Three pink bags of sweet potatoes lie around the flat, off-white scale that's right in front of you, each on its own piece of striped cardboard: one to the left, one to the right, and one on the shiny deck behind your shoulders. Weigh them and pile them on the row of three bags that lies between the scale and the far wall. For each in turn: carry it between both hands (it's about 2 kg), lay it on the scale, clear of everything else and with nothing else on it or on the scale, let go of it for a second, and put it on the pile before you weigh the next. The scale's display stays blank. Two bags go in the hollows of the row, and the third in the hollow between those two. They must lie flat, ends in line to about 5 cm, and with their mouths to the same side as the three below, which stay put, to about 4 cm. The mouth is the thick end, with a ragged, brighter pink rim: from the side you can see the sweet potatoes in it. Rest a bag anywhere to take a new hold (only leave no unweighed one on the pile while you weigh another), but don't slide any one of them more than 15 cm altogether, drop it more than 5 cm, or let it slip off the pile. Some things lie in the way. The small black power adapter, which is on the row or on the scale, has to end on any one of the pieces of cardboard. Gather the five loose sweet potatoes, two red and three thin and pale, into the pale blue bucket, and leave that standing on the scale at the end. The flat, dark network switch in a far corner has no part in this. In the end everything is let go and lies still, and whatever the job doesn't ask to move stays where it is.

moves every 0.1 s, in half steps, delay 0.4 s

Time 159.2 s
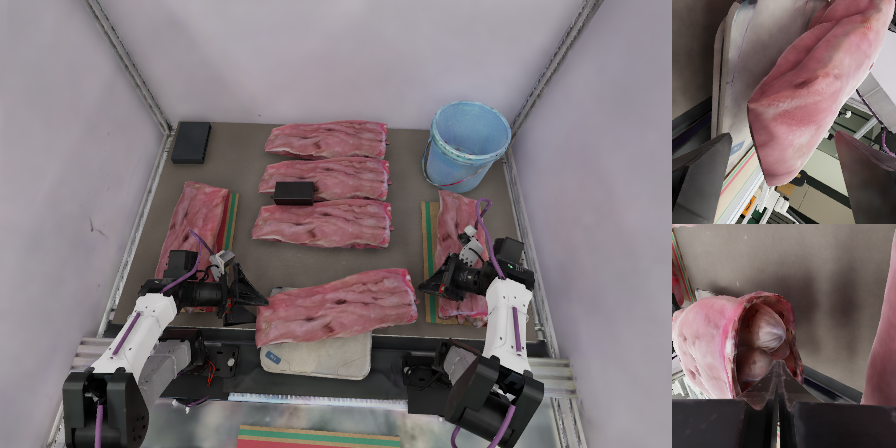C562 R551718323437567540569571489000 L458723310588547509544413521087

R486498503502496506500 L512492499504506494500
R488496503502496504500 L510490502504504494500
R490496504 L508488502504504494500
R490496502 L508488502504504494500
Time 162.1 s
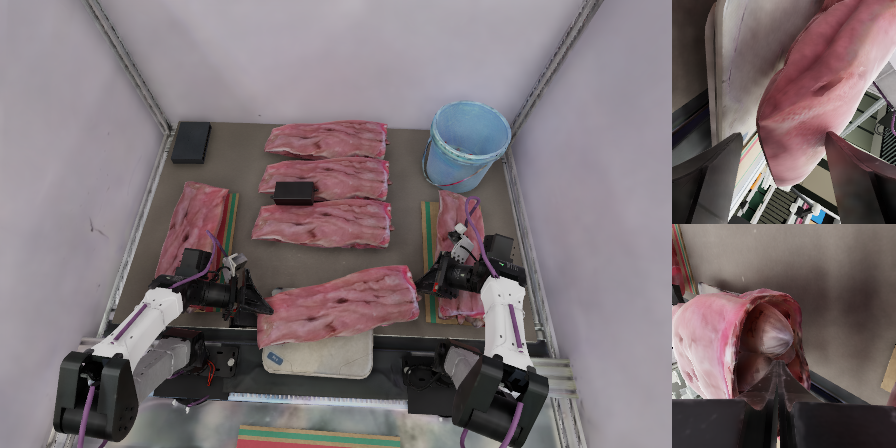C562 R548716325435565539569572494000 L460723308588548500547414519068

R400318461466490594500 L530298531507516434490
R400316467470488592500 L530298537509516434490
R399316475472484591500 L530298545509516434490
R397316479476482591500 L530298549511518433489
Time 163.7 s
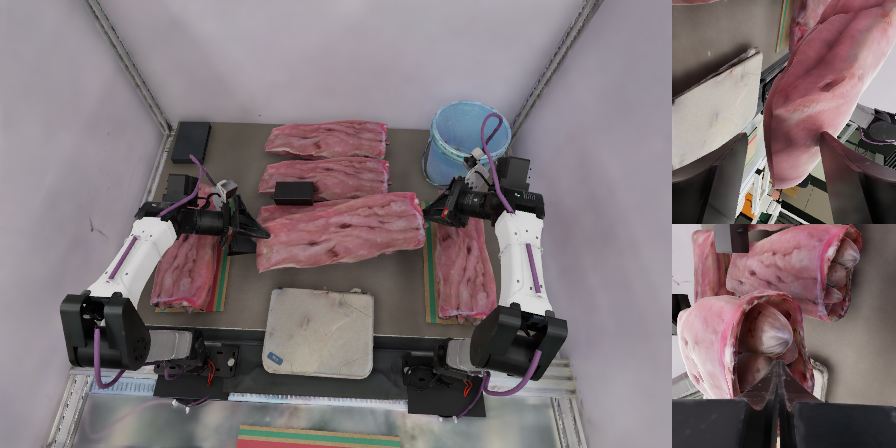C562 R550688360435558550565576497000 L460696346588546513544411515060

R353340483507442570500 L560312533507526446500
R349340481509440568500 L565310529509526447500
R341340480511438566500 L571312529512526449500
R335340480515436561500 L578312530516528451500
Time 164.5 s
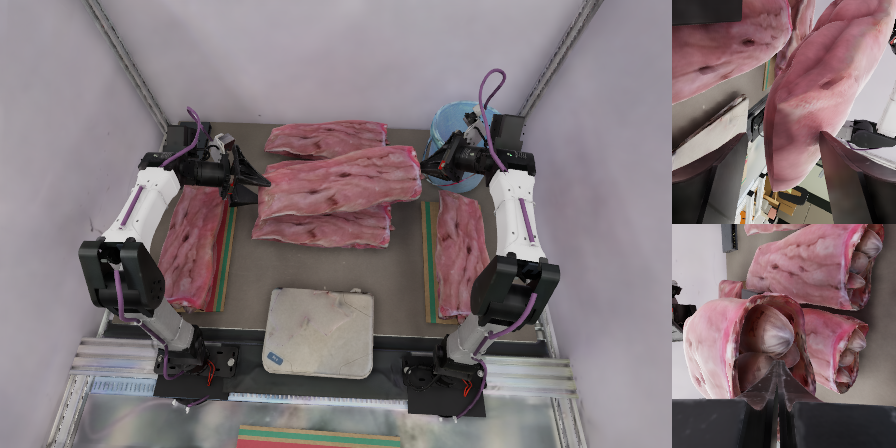C562 R551680390435548559560580502000 L460686377587545522542411515060

R298348466524436543500 L603328517530534455500
R292348466526436539500 L609330511532538452500
R286350464528438535500 L616332504532540452500
R278350463530438533500 L624332498534544452500
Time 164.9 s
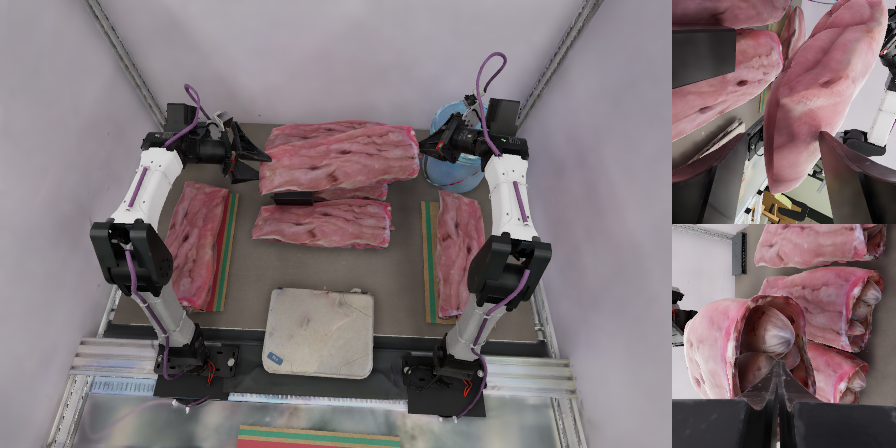C562 R551680402435544562559581504000 L459684391585545527542410514060

R272354461533438530500 L632332490534546452500
R264354459535438530500 L637330481536548452500
R260356459537436528500 L643332475538550452500
R254358460539436528500 L649330469538552452500
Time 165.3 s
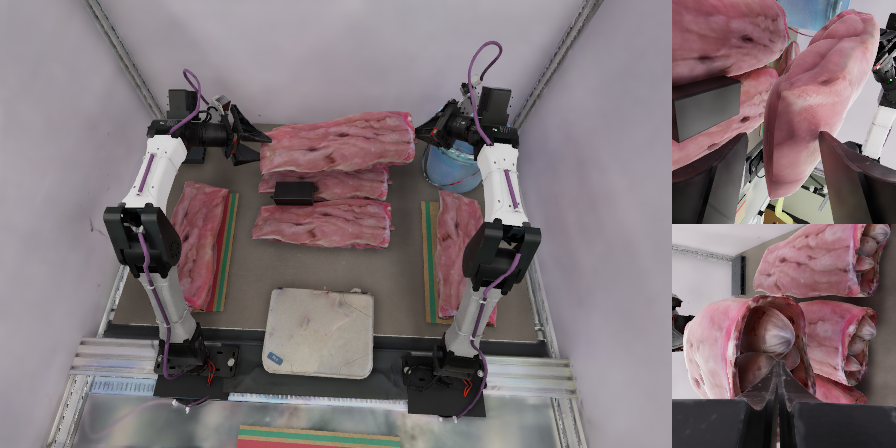C562 R550680414439543567560580503000 L458685406584543534541410513060

R252372460537436528500 L652332463540554454500
R250388456535436528500 L654332459542556456500
R249386448537434528500 L658342444538558458500
R249382442539430530500 L661350434534558458500
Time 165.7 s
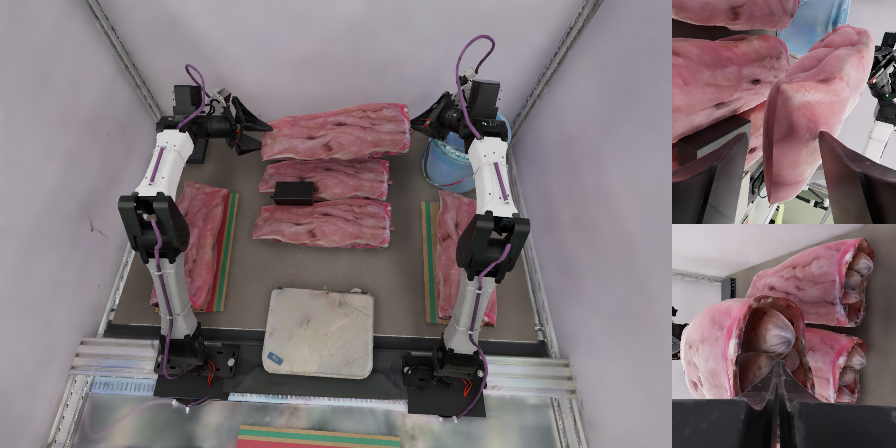C562 R550684424446544572563577500000 L457691420583540539538408512060

R250372430540428532500 L662340416534560460500
R252366422540424534500 L666328406534562460500
R256414418520426533500 L664356408522556467500
R262462413499430530500 L662390412509550472500
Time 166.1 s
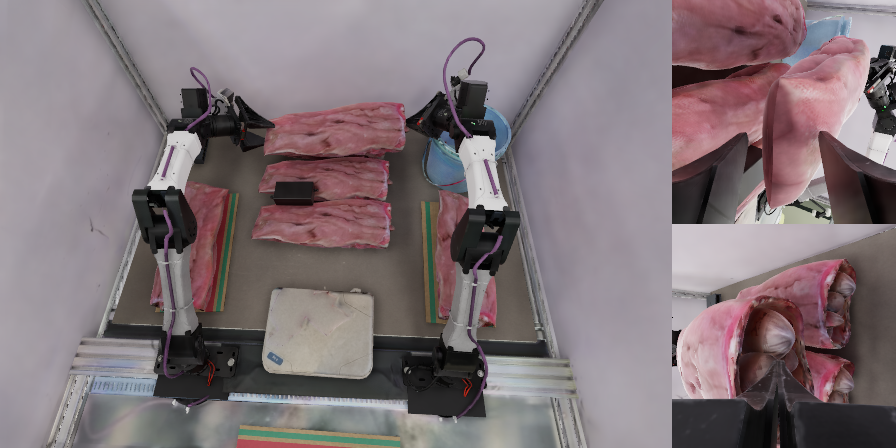C562 R549691431452547574567574496000 L456700430583537542536407511060

R321484441497450518500 L621432444499530484525
R382504468496470508500 L581470478494510494526
R445498491502488500500 L530500501492496502520
R510496508504506494500 L477528517488482511500
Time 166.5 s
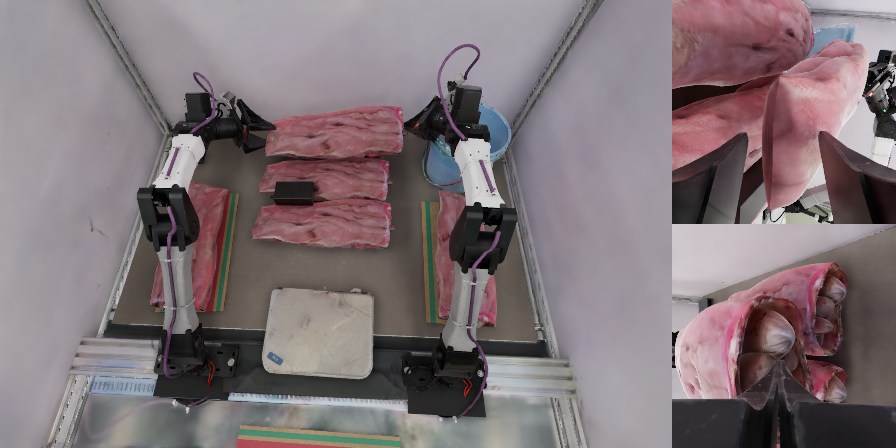C562 R549696433454547575567574495000 L456705433582536543535407511060

R508494506504504494500 L483514511490486506500
R504494504504504494500 L486514511490488506500
R502494504504502494500 L488512509492490506500
R502494504504502494500 L488512509492490508500
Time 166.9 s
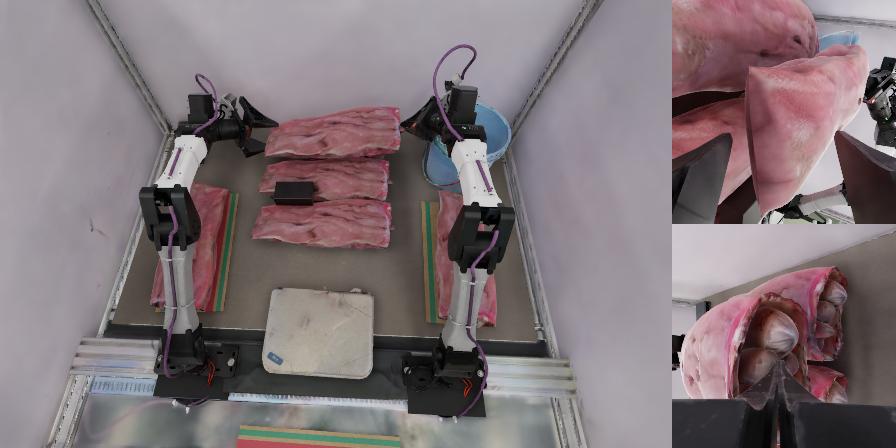C562 R548696434455546576568573496000 L457707434581538545536408513086

R502494504504502494500 L490512508494490508500
R502494504504502494500 L488512509494490508500
R502494504504502496500 L490510508496490508500
R504494504504502496500 L490508508498492506500
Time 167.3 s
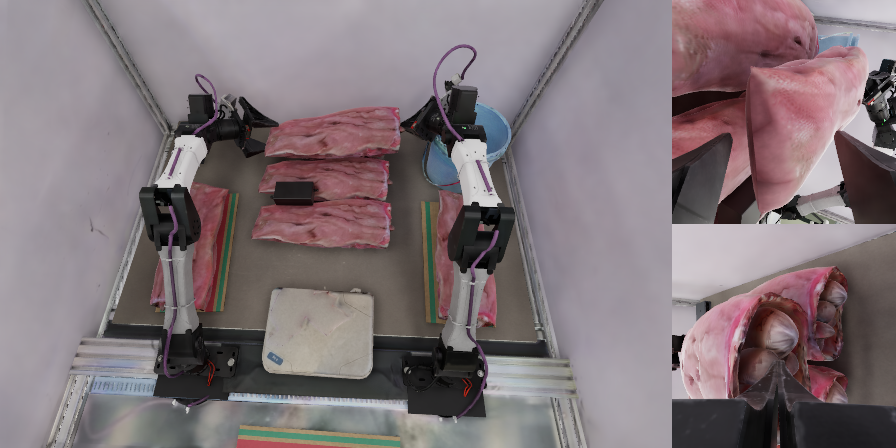C562 R548696434455546576568573496000 L457707434581538545536408515086

R506494504504504496500 L492504508500494506500
R510494504504504496500 L494498506
R510494504 L496496504
R510492504
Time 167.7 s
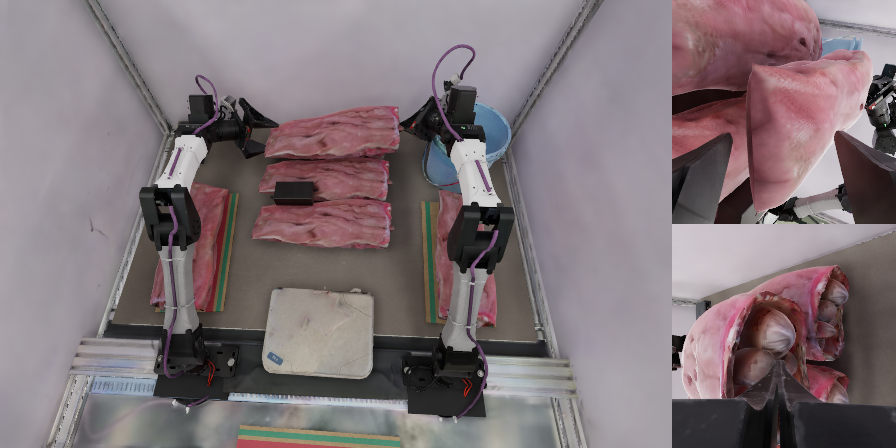C562 R547696434455547576569573496000 L456708434579541545537409518086

R510492502
R510492502
R508492502
R508490502
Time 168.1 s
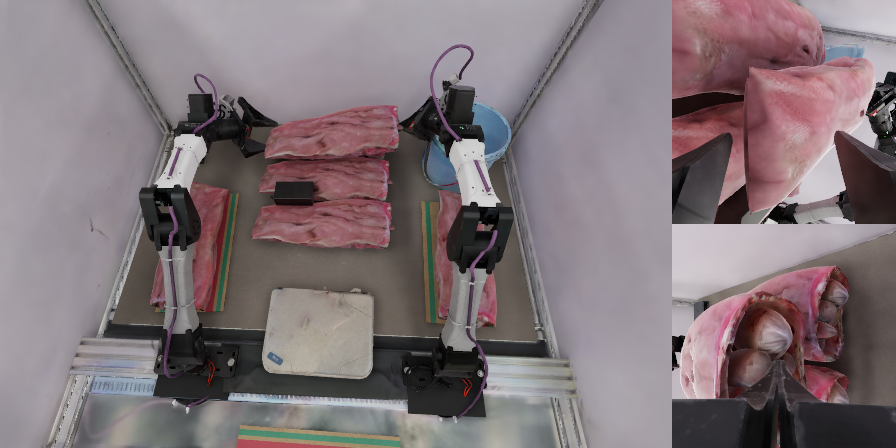C562 R547696434456547576569572496000 L456708435577542547538410519086

R508488504
R508488502
R506488502
R516470503512498495500 L480508493496500500500
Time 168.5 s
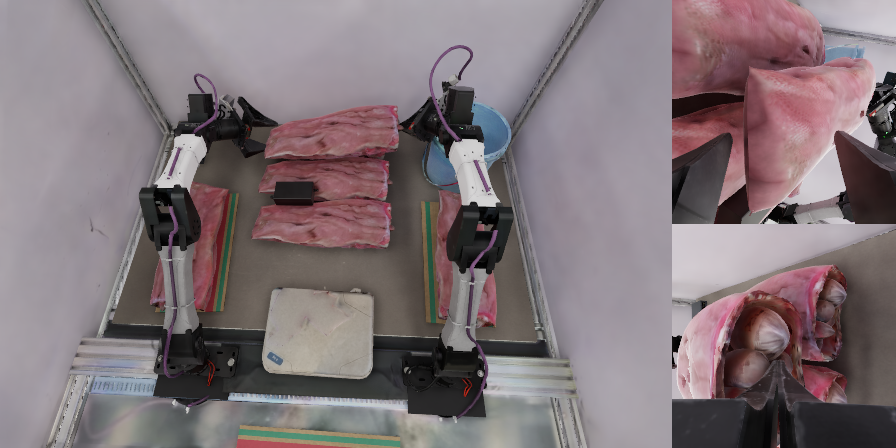C562 R547697434456548576570571496000 L456708435577543547538410519086

R528452503520494493500 L459516486492498502500
R542420496537486482500 L419524474481486511500
R550394490553478471500 L380530464471474519500
R530376465568468461500 L350516427459460532500
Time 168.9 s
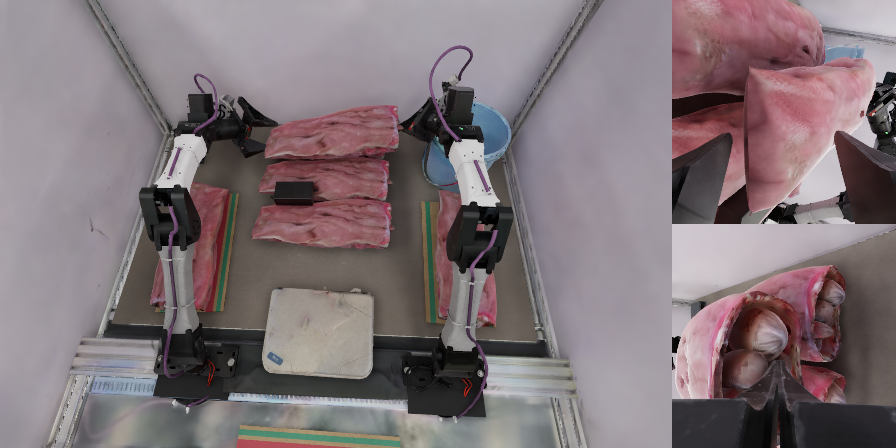C562 R547697434456548576570571496000 L456708435577543547538410519086

R501374444576460452500 L337482398458454542500
R448398420576452446500 L347444367460454548500
R412414412577448444500 L359426355464456550500
R371452408575446442500 L366444342460458550500
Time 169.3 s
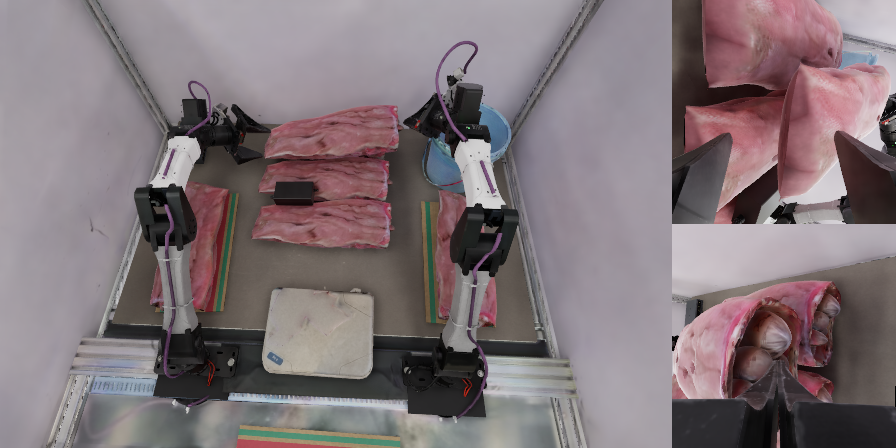C562 R553688433456539581577562512000 L443718432570554546541416536086

R347482409571444445500 L366474334454456550500
R340510418570448447500 L364496332450454548504
R342526425568452449500 L364502328448454549500
R346538429566456453500 L368500330452452548505
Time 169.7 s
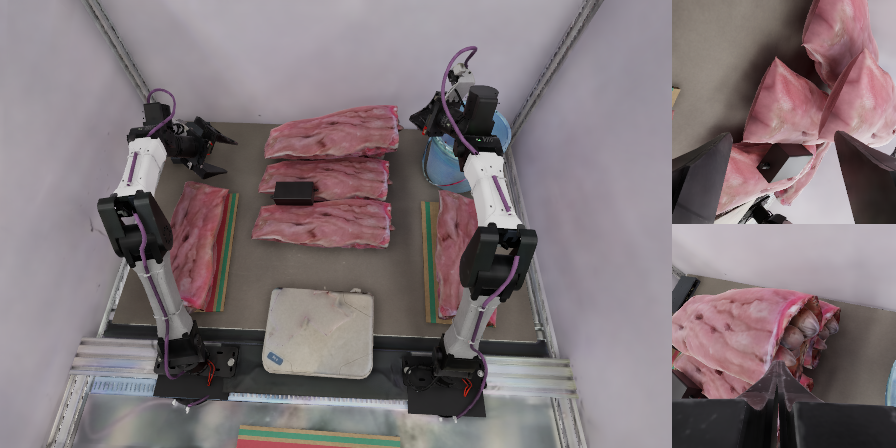C562 R548677421448526582583537541000 L424710416549573548546432557086

R351540433566458455500 L370498334456450548500
R355538431568462457500 L384516335456446542500
R357538431568462459500 L396534339458442536500
R358538427570464461500 L422570346453442522500
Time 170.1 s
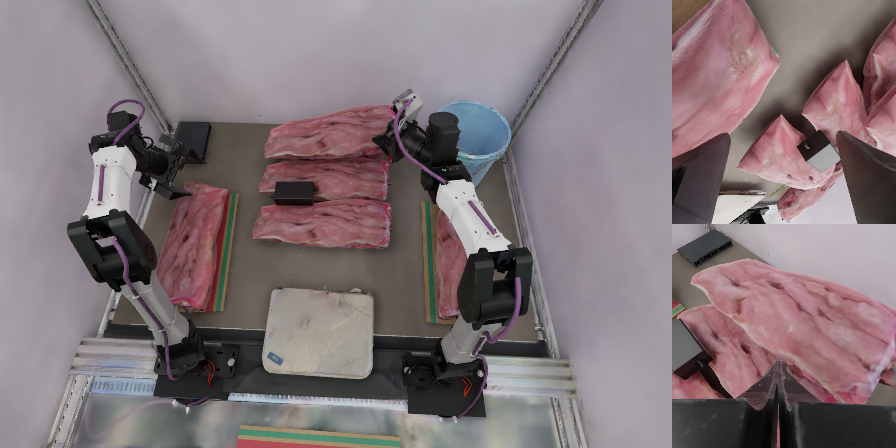C562 R519681403429518568569496572000 L402707392518591537543459580090

R358538425570464463500 L443596353451442512500
R360542425570464465500 L465590392458454504500
R358550423570464465500 L476574427468464500500
R358566425570466465500 L482538465482476503500
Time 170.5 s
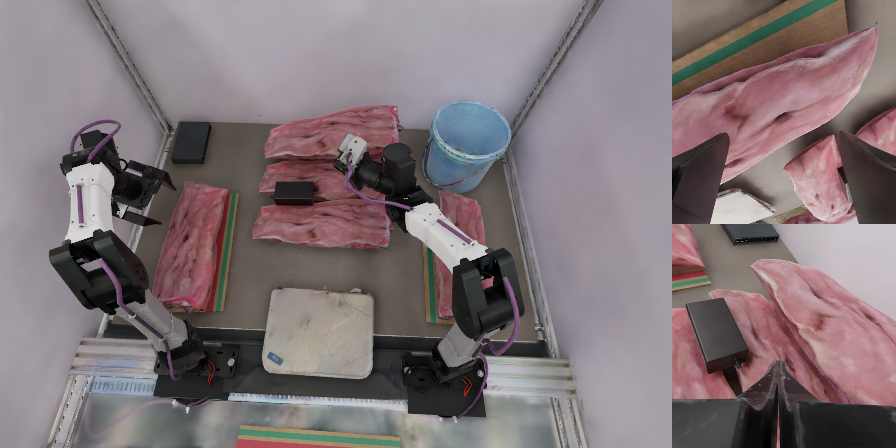C562 R495689390418516554545461580000 L387712371496598520527482594091

R358590425566468463500 L487524479488484503500
R360606423566468463500 L493518480490488502500
R360606421568466465500 L493512480492490502500
R360612425573464470500 L493512480492490504500
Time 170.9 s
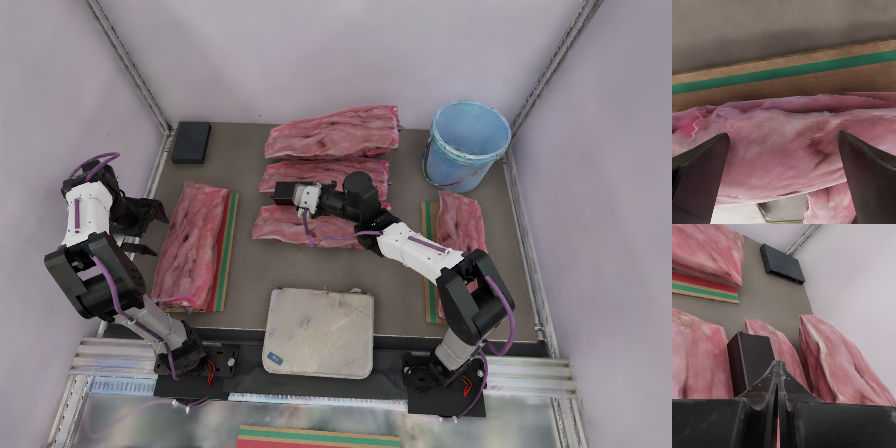C562 R475691376410512541523433570000 L383722359494600503512497599091

R357616431573460474500 L493512480492490504500
R362618461569462481500 L495510480494492502500
R371618486561464485500 L495504488496494502500
R406598507548474492500 L498498494
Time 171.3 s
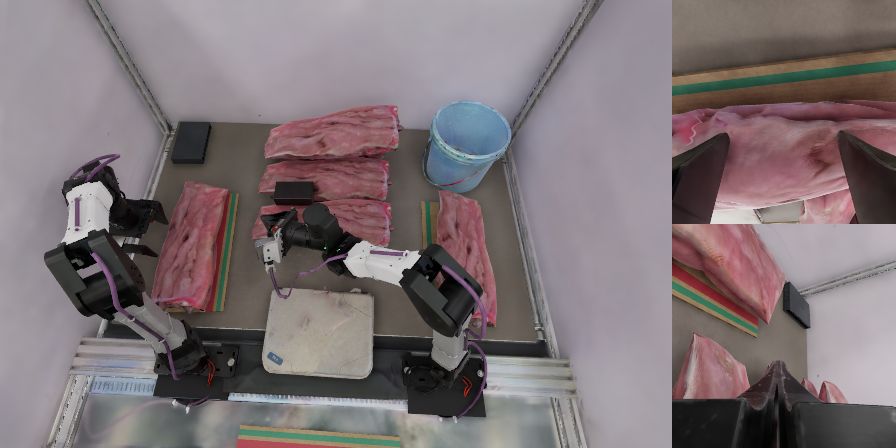C562 R453704362405518527497412547000 L383723359494600502510499600091

R435582513532480494500 L500496498
R462548506518486499500 L502496500
R474522501510488502500 L502496500
R482510499504492504500 L502496500
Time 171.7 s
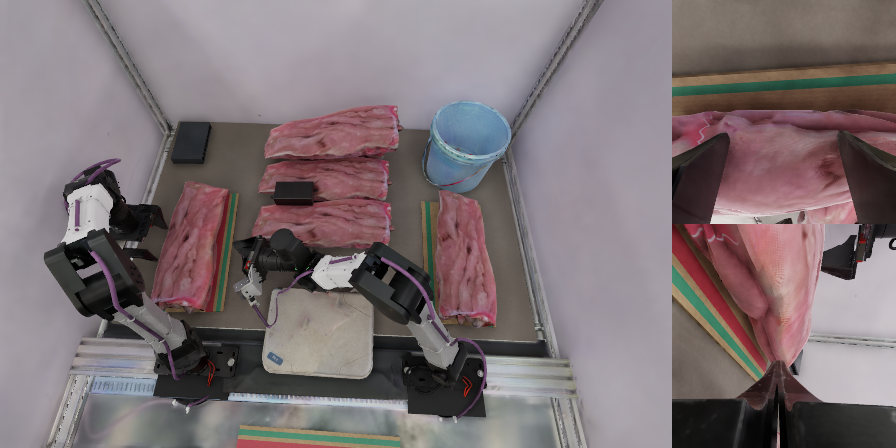C562 R433723355404523514479404516000 L382725356493600498506502600091

R486514499500494502500 L502496500
R488520499 L502496500
R490522500 L502496500
R492524498 L502496500
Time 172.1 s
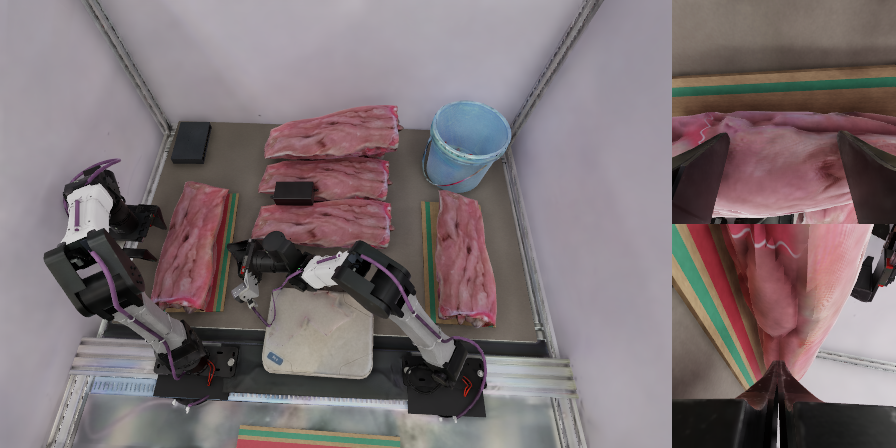C562 R428729356403523511477403503000 L382725356493600498505503600091

R496522498 L502496500
R500514500 L502496500
hold
R500496502
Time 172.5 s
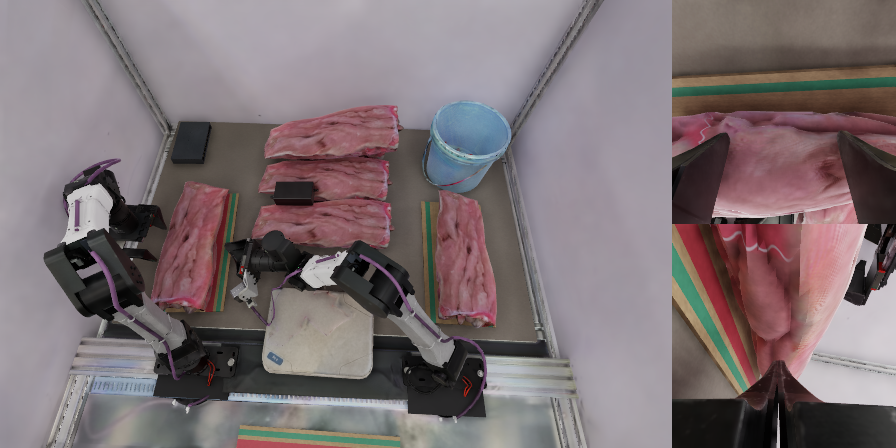C562 R427729356403522510478402502000 L382725356493600498505503600091

hold
hold
hold
R496504504 L510518510505504486500
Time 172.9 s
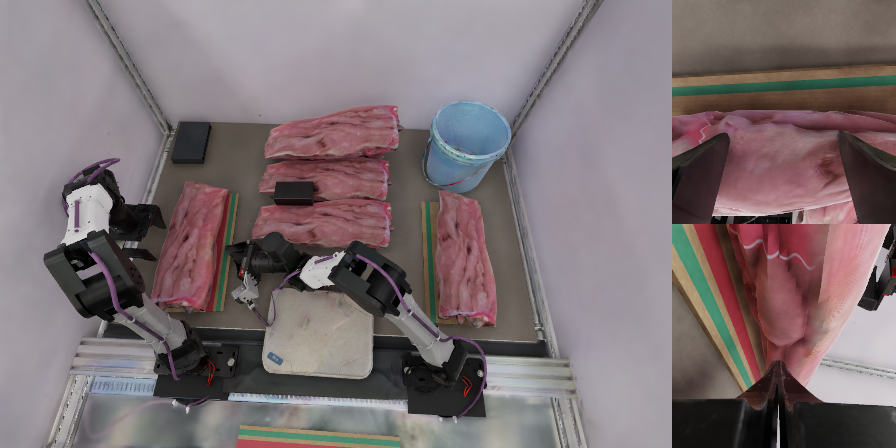C562 R427731356403523509477403503000 L382725356493600498505502600091

R488510505498504500500 L519536519509506472500
R480516505 L523566515506506458500
R476528501 L518594509500504448500
R474530495 L522608499491502446500
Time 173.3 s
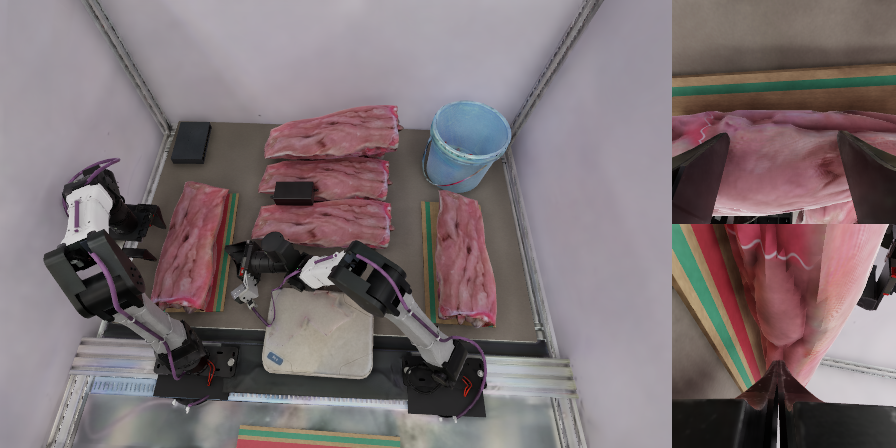C562 R426731356403523509477403504000 L382725356493600498505502600091

R473526487498500498500 L524602493490500450500
R475516485 L526562497494502464500
R479508485500498500500 L524528501499502476500
R485508487 L520510503501502484500
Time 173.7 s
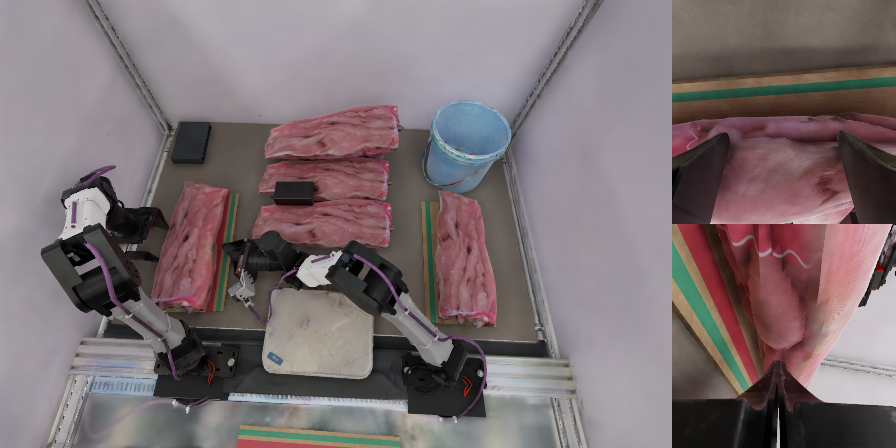C562 R424733357403522509478402504000 L383735357511599498505501600091

R485508487 L516506501501502488500
R487508487 L516506501501500488500
R487508487 L516506501499500488500
R487508487 L516508501499500488500
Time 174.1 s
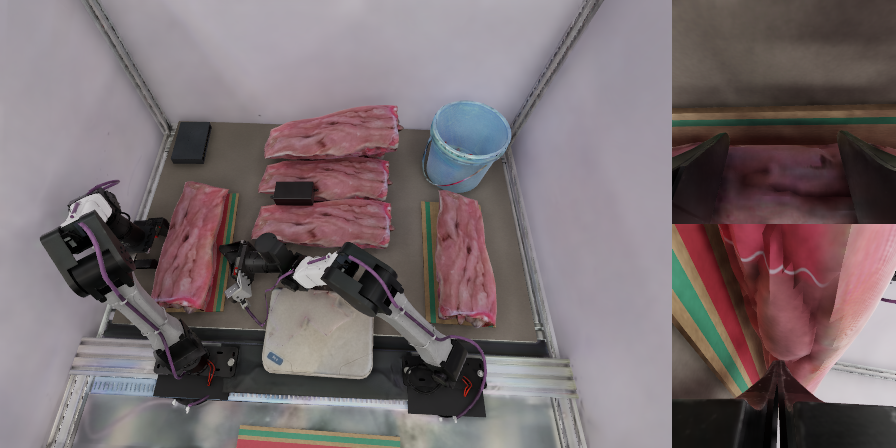C562 R422734357403521509479402504000 L385742356522598495506503600091

R487508487 L516506501499500488500
R487508487 L516506501499500488500
R487508487 L516506501499500488500
R487508487 L512504499500500490500
R487508487 L510500498498500494500
R487508487 L510498498
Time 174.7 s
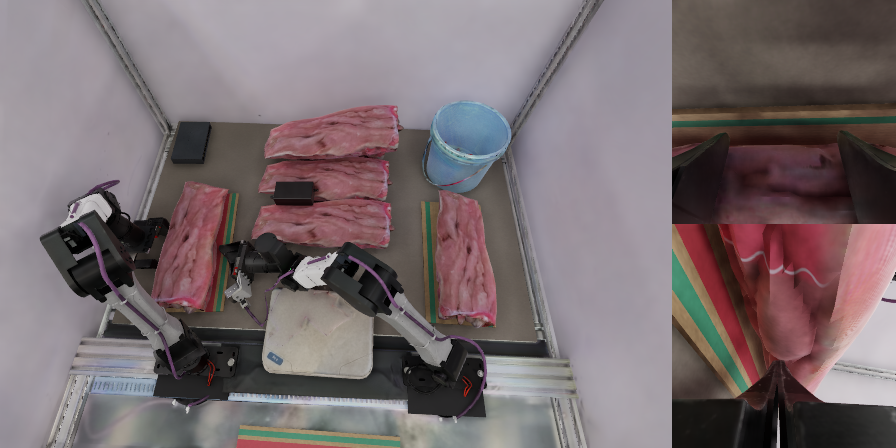C562 R422734357403521509479402504000 L385742356523597496506502600091

R487508487 L510496498
R487508487 L508496498
R487508487 L508496496
R487508487 L508496498
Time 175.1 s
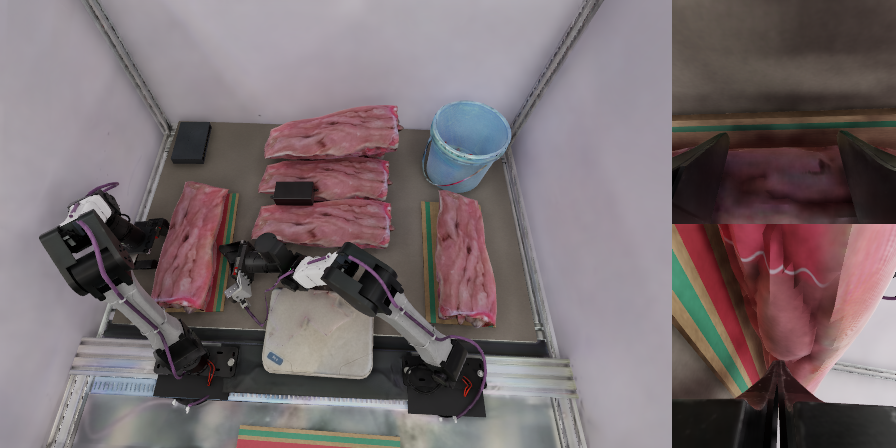C562 R422734357403521509479402504000 L385743356525597497506502600091

R487508487 L508496498
R487508487 L508496498
R487508487 L508496496
R487508487 L508496496
R464492452502486504500 L555480481491500476500
R442478415504474510500 L603464467482500455500
R424426383513462523500 L642434457475498431500
R407374354522450539500 L682402447468494409500
R411318356532450550500 L684382451469492403500
R415264358541452564500 L686362457473488399500
R421232356547450570500 L687348467479488401500
R427200355552450576500 L685336477487488400500
R433194355554450576500 L689326479489488400500
R439188355554450574500 L693316479491488402500
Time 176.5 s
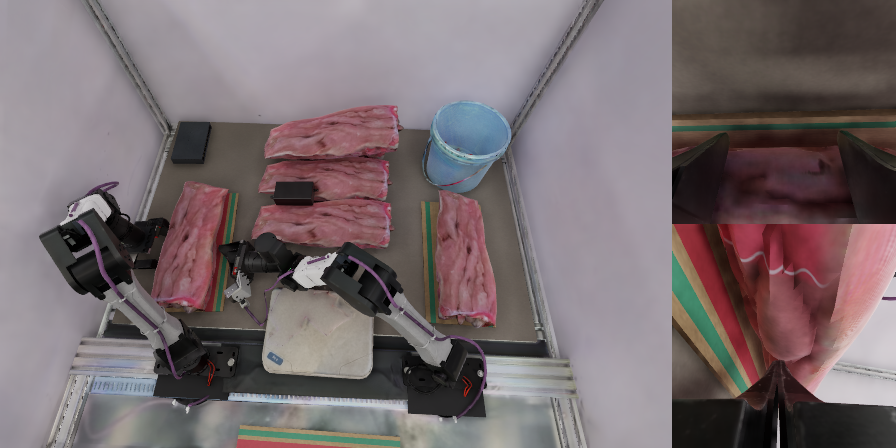C562 R421734357403521509479402504000 L385743357526596496506503600091

R447182352556450573500 L699308476491488400500
R455176354558450573500 L705298474491488400500
R467168355562450575500 L713288472493488400500
R477164355566450577500 L719278467495488400500
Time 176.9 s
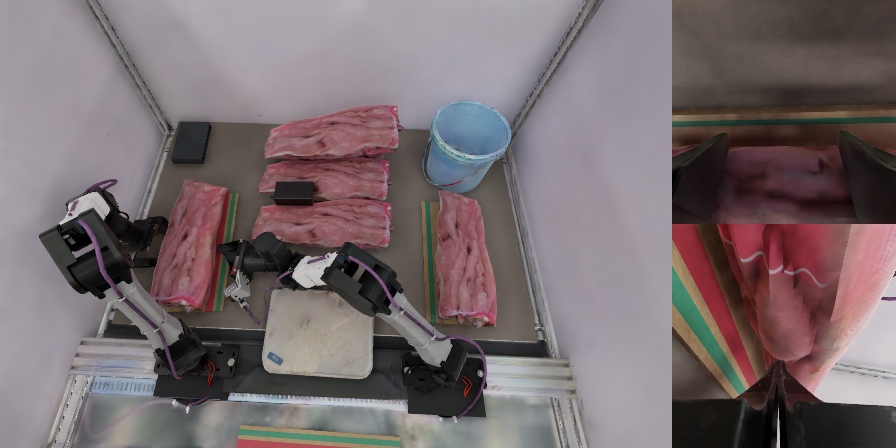C562 R421733357403521509480402504000 L384742357526596495507503600091

R489164358570450577500 L726274461495488400500
R497168362574450577500 L730270455495488400500
R510174365578450576500 L738268449493490400500
R518182369580452574500 L743268440493492400500
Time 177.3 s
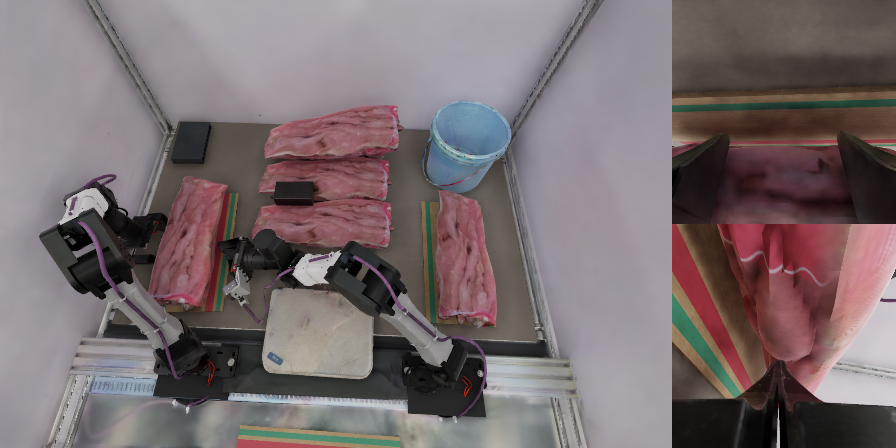C562 R422729358403521509479402504000 L386738358527596495508503600091

R528194373582456572500 L749274434493496400500
R536204378581460570500 L751278430493500400500
R540218384581468566500 L755284424493506402500
R545228392579474562500 L759286421495510402500
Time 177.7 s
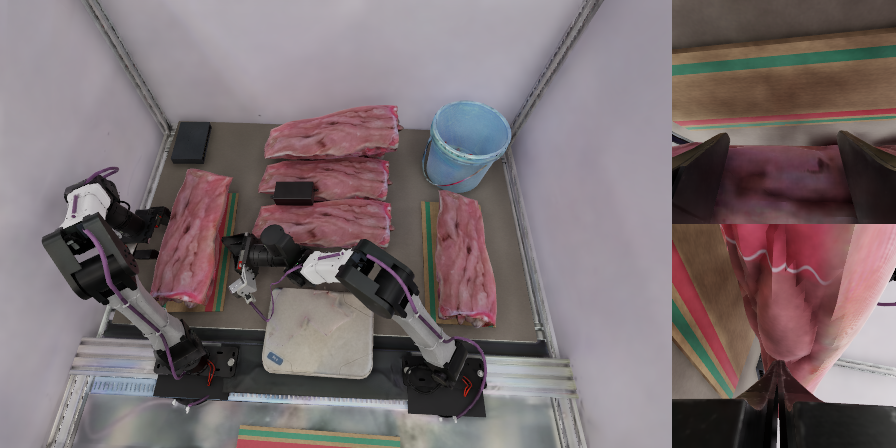C562 R428721357402520510480402497000 L391730359527596498510499600091

R551232397575486558500 L762290415495516404500
R553232403573494557500 L766292409493522402500
R560228415569510557500 L770302401489528406500
R565222427567522557500 L767310391484532411500
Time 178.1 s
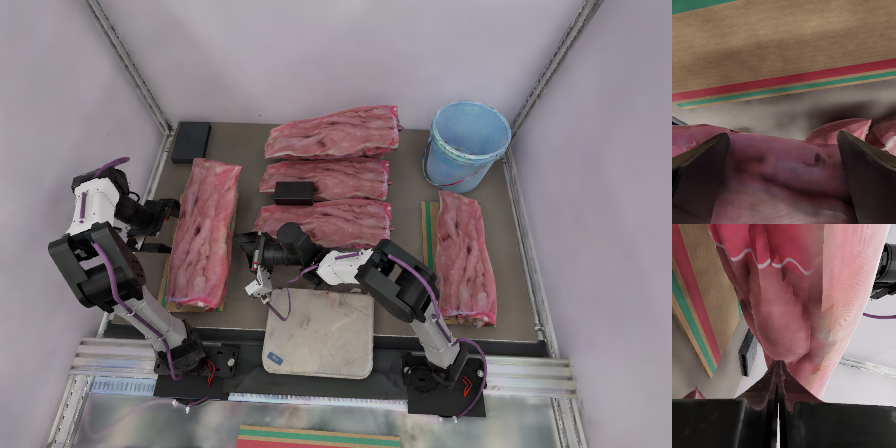C562 R440713355403520511479403486000 L403720360528596501518493598091

R565220433559534557500 L759324379478538417500
R563224437555542557500 L746338362470540419500
R557236437547546558500 L733356343460542424500
R555246441541550558500 L724370329454544428500
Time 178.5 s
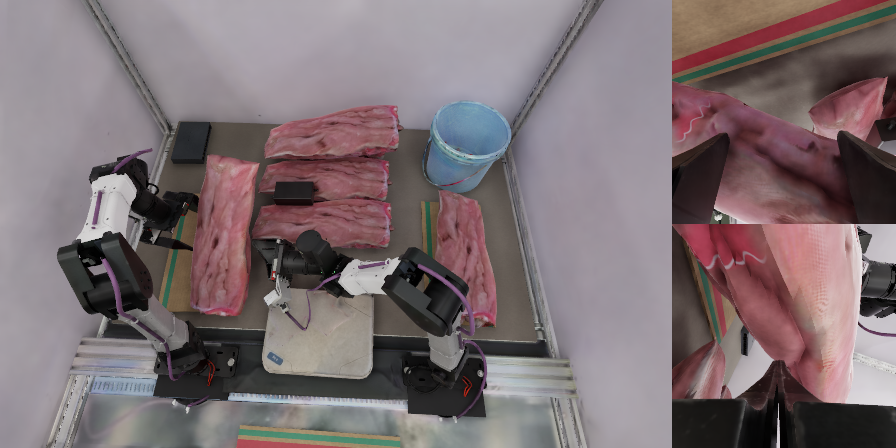C562 R454710349406526520470406483000 L418713360529596502533488594091

R550258448533550558500 L711380314449546434500
R548268454529552559500 L701390300445546439500
R544288454523554557500 L690398287441546445500
R542306458519556555500 L681402275439546449500
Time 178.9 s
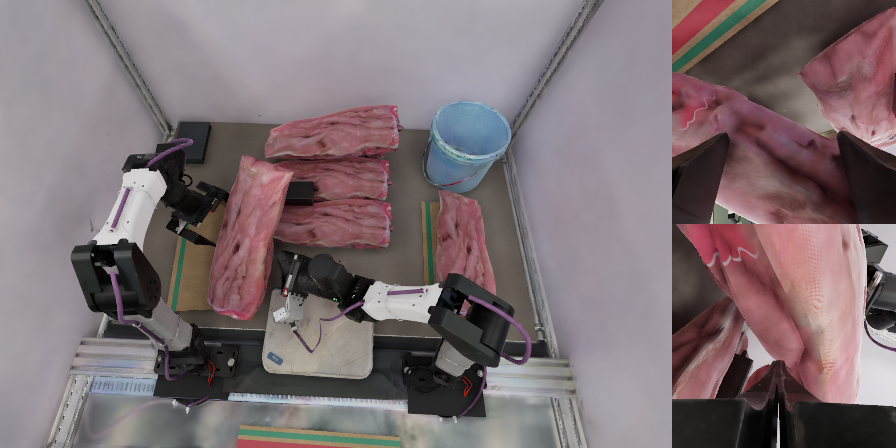C562 R467707341415535540457411486000 L433710359529596500551484585091

R540338462518556545500 L669410266436546451500
R538366466516558537500 L657414260434546455500
R541382472519560529500 L642422255430546457500
R547396476523562521500 L632430249426546462500
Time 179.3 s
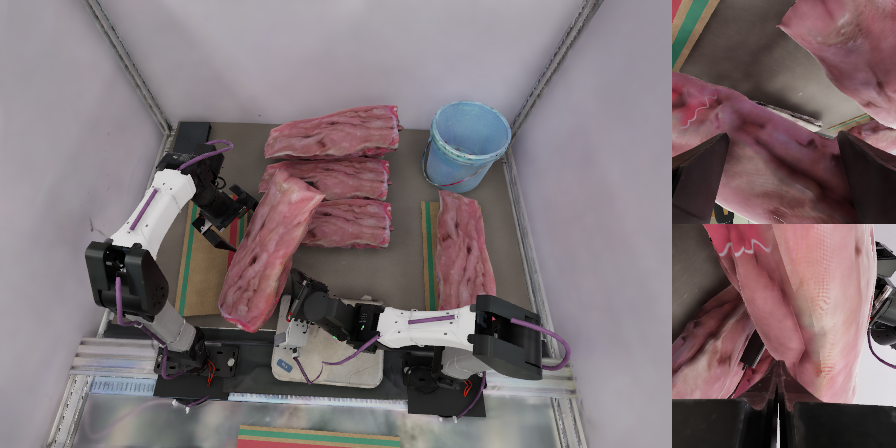C562 R477707328432545558443418495000 L449710353527596494569484571091

R500500500500500500500 L500500500500500500500
R500500500500500500500 L500500500500500500500
R506538506499492486500 L460494544508490502500
R502490502 L455500564516486505500
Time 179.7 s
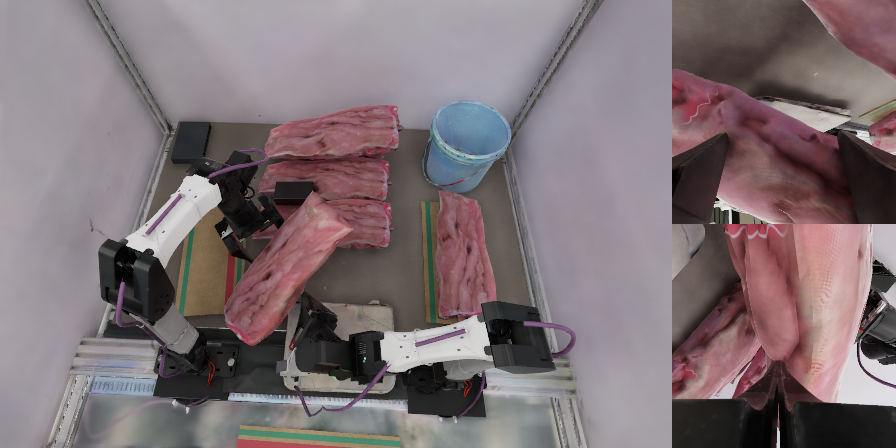C562 R482702316443545569440420502000 L459711346525596488580487559092

R500486498 L475502555522496505500
R502492498 L484506549524500503500
R504494498 L484506549524500503500
R504494498 L484506549524500503500
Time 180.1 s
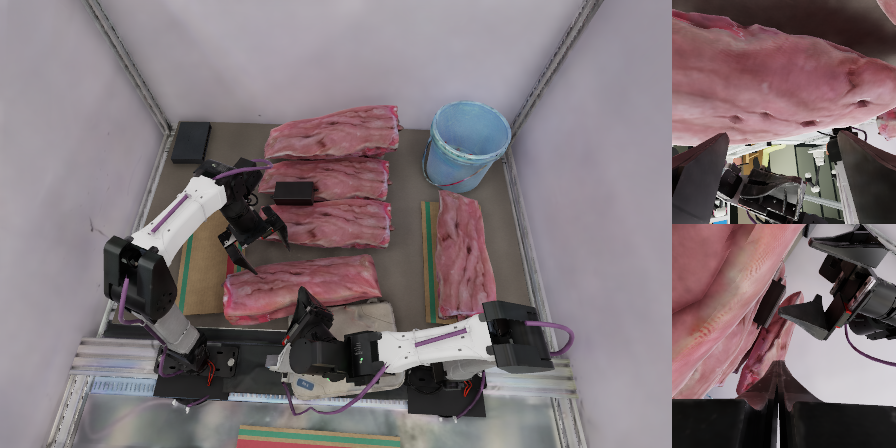C562 R481699316444542571445417505000 L460709339527593476579493561092

R504494498 L484508549524500505500
R504494500 L488508547524500505500
R504494502 L488508543522500505500
R504496504 L492506536518498503500
